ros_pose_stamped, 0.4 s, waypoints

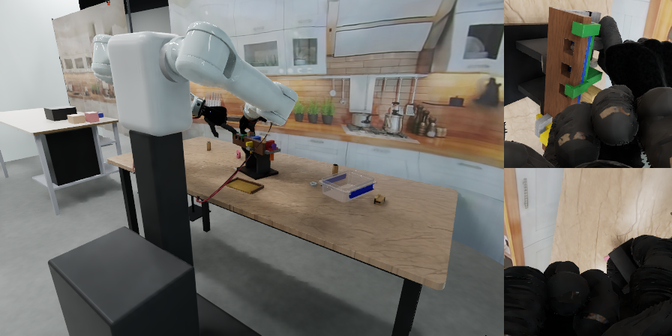R 564 68 160, 36 -11 -93, -31 -95 -1, 15, tips -3 -135 191, -7 -162 189, 6 -121 124, 17 -127 123, 27 -118 106. L 421 101 201, 49 0 -87, 40 -89 23, 68, tips -28 101 198, -27 180 202, 3 115 136, 20 117 137, 34 114 113. Camera -528 -766 485, 75 57 -34, 60 -80 0
right_pose: {position: {x: 0.5643, y: 0.0683, z: 0.1602}, orientation: {x: 0.969, y: -0.156, z: 0.190, w: 0.025}}
right_gripper: {position: 0.0146}
right_thumb: {thumb_x: -0.0029, thumb_y: -0.1349, thumb_z: 0.1910}
right_index: {index_x: -0.0074, index_y: -0.1624, index_z: 0.1891}
right_middle: {middle_x: 0.0057, middle_y: -0.1211, middle_z: 0.1235}
right_ring: {ring_x: 0.0174, ring_y: -0.1266, ring_z: 0.1233}
right_little: {little_x: 0.0273, little_y: -0.1185, little_z: 0.1056}
left_pose: {position: {x: 0.4208, y: 0.1011, z: 0.2006}, orientation: {x: 0.940, y: 0.228, z: 0.247, w: 0.061}}
left_gripper: {position: 0.0680}
left_thumb: {thumb_x: -0.0281, thumb_y: 0.1009, thumb_z: 0.1980}
left_index: {index_x: -0.0274, index_y: 0.1801, index_z: 0.2021}
left_middle: {middle_x: 0.0032, middle_y: 0.1148, middle_z: 0.1361}
left_ring: {ring_x: 0.0203, ring_y: 0.1170, ring_z: 0.1370}
left_little: {little_x: 0.0335, little_y: 0.1138, little_z: 0.1127}

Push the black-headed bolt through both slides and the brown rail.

right_pose: {position: {x: 0.5583, y: 0.0711, z: 0.1597}, orientation: {x: 0.969, y: -0.155, z: 0.190, w: 0.025}}
right_gripper: {position: 0.0000}
right_thumb: {thumb_x: -0.0037, thumb_y: -0.1346, thumb_z: 0.1913}
right_index: {index_x: -0.0078, index_y: -0.1633, index_z: 0.1896}
right_middle: {middle_x: 0.0056, middle_y: -0.1211, middle_z: 0.1234}
left_pose: {position: {x: 0.4210, y: 0.1012, z: 0.2006}, orientation: {x: 0.940, y: 0.228, z: 0.247, w: 0.061}}
left_gripper: {position: 0.0699}
left_thumb: {thumb_x: -0.0276, thumb_y: 0.1011, thumb_z: 0.1980}
left_index: {index_x: -0.0271, index_y: 0.1797, index_z: 0.2021}
left_middle: {middle_x: 0.0031, middle_y: 0.1148, middle_z: 0.1360}
left_little: {little_x: 0.0335, little_y: 0.1138, little_z: 0.1126}
